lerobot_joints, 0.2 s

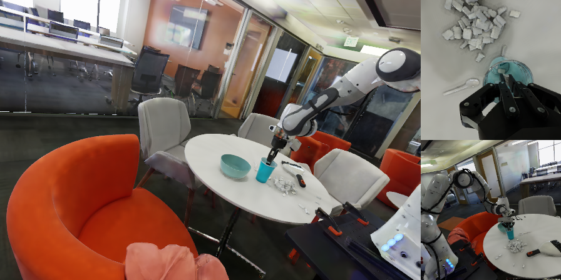R joints -10 41 7 -114 -8 155 -29, 594 -29 102, -1 0 -100, -51 86 1, 13. Camera -75 892 558, 75 -56 -37, -48 -83 30
{"j1.pos": -10.2, "j2.pos": 41.3, "j3.pos": 6.6, "j4.pos": -113.6, "j5.pos": -8.4, "j6.pos": 154.5, "j7.pos": -29.2, "grip.pos": 15}

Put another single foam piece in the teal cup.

{"j1.pos": -10.2, "j2.pos": 41.3, "j3.pos": 6.6, "j4.pos": -113.6, "j5.pos": -8.4, "j6.pos": 154.5, "j7.pos": -29.2, "grip.pos": 30}
